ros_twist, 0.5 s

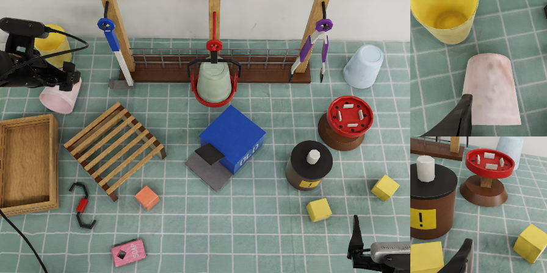R 172 -306 119, 94 -7 -34, -1 -98 18, 100. L 463 325 142, 50 -15 -85, -20 -98 5, 91. Camera -4 -1 862, 41 2 -91, 2 -100 -2

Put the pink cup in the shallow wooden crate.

right_twist: {linear: {x: 0.000, y: 0.000, z: 0.000}, angular: {x: 0.00, y: 0.00, z: 0.00}}
right_gripper: {position: 0.100}
left_twist: {linear: {x: 0.021, y: 0.025, z: -0.067}, angular: {x: 0.10, y: 0.18, z: 0.00}}
left_gripper: {position: 0.092}
